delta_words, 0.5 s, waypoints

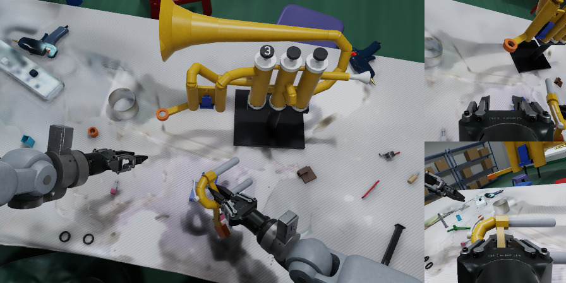R 3 905 284, -69 29 66, 72 34 60, 14. L -186 845 350, 52 73 44, 85 -38 -37, 44. Camera 1046, 0 91 42, 100 0 0

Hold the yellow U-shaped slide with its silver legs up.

R left 60 up 14 away 5 tipaway 7 ccw 4 tipleft 8 close 14 L right 26 up 16 near 61 tipaway 3 ccw 7 tipright 11
